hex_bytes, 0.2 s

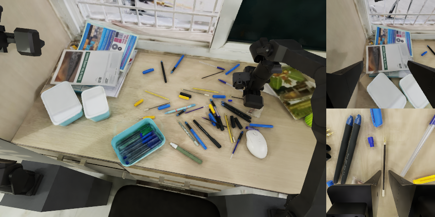R 342 584 375, 0 100 -3, 24 3 97, 13. L -393 325 397, 8 67 74, 99 2 -13, 86. Camera 600, 0 88 48, 100 0 0

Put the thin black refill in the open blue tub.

801800833800800800D8D800800800800800800000
